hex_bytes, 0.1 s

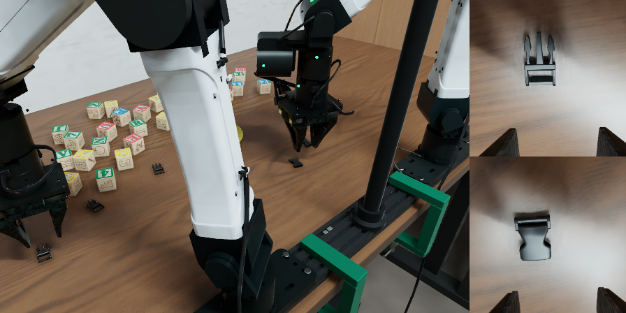R 141 402 634, 2 100 0, 93 -2 36, 38. L -270 399 387, 1 100 -1, 87 0 49, 39. Camera 456, 0 56 83, 100 0 0

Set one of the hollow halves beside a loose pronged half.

82C7E584B8008008009B482D7E384C8008008009A6
